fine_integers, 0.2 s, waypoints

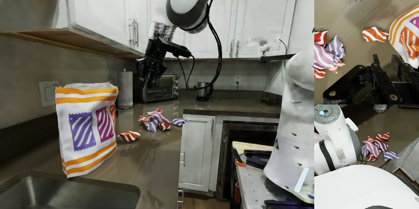R 497 -19 258, 34 -5 -94, 50 85 14, 28. Camera 237 528 308, 35 -91 -21, -93 -36 1
49711,-1898,25815,7636,26863,716,2796

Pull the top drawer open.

48113,-3942,24785,8059,26690,1956,2843
